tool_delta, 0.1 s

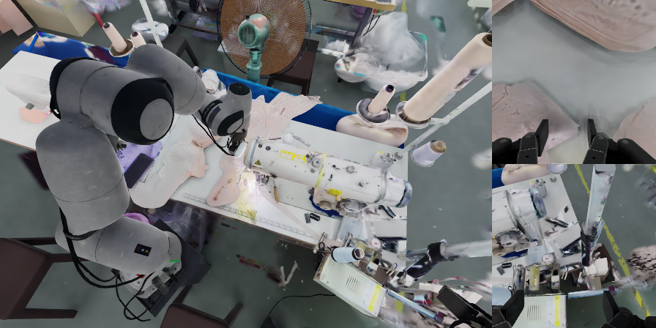R 430 523 -60, 28 88 39, 80 1 -60, 89. L -40 908 498, -6 100 -8, 35 9 93, 49. Camera 920, 0 91 42, 100 0 0

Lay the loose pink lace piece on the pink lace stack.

L500501501500501500461
